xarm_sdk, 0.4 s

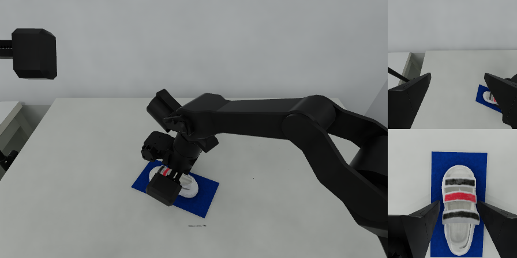R 343 74 29, 12 29 -95, 92 -40 0, 59. L 351 298 329, 77 0 -63, -1 -100 -1, 86. Camera 2 17 523, 72 1 -69, 1 -100 -1
right.set_servo_cartesian([342.6, 74.4, 28.9, -179.9, -18.2, 66.6])
right.set_gripper_position(585)
left.set_servo_cartesian([350.9, 297.8, 329.1, -179.4, -50.8, -1.1])
left.set_gripper_position(848)

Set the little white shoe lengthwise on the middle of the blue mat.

right.set_servo_cartesian([339.7, 69.0, 45.9, -179.9, -18.1, 66.6])
right.set_gripper_position(850)
left.set_servo_cartesian([350.9, 297.6, 329.2, -179.4, -50.8, -1.2])
